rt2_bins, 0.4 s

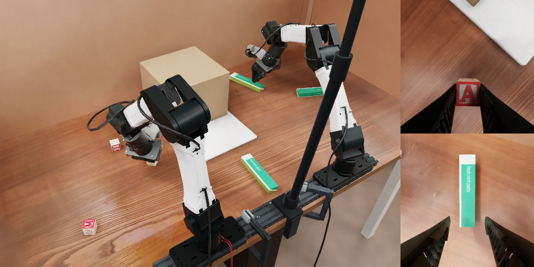R 538 -336 63, 38 13 -92, 30 -95 -1, 61. L 345 248 47, 25 -35 -90, -75 -66 5, 30. Camera -428 527 844, 65 -39 -65, -52 -86 -1

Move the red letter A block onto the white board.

0 128 128 128 128 128 128 94 132 115 128 131 128 186 255
